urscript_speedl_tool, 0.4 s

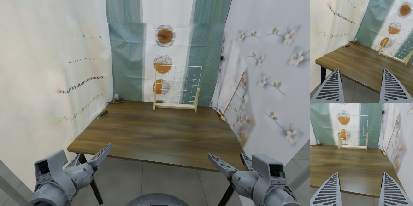R 287 429 327, 0 39 92, 100 -1 0, 119. L -234 418 337, 0 35 94, 94 -31 12, 119. Base. Camera 594, 0 50 87, 100 -1 0

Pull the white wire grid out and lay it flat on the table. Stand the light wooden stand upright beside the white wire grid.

speedl(in_tool([0.000, 0.000, 0.000, 0.00, 0.00, 0.00]), a=5) # right
rq_move(4) # right
speedl(in_tool([0.000, 0.000, 0.000, 0.00, 0.00, 0.00]), a=5) # left
rq_move(2) # left
set_base([0.047, 0.015, -0.013])
